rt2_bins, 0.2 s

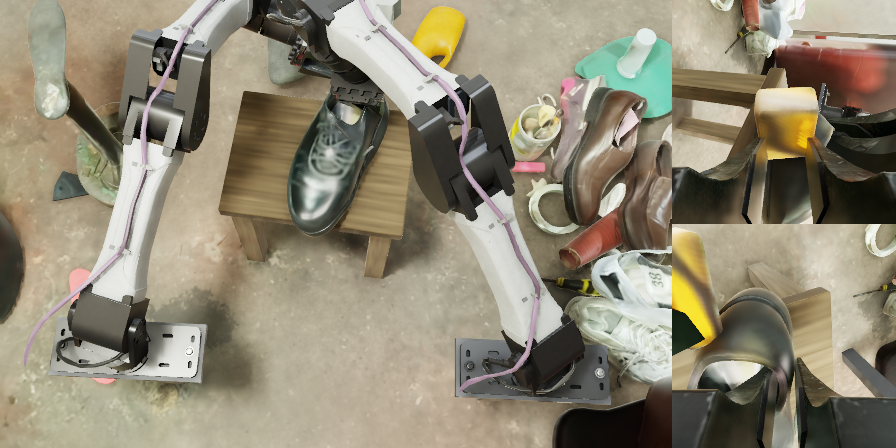R 380 -48 330, 20 -38 -90, -27 -91 32, 14. L 446 -2 317, -17 -94 -28, -14 -26 95, 30. Camera -115 -15 1292, 30 2 -95, 5 -100 0

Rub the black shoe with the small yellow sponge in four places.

0 128 128 128 128 128 128 255 124 142 132 128 127 131 203
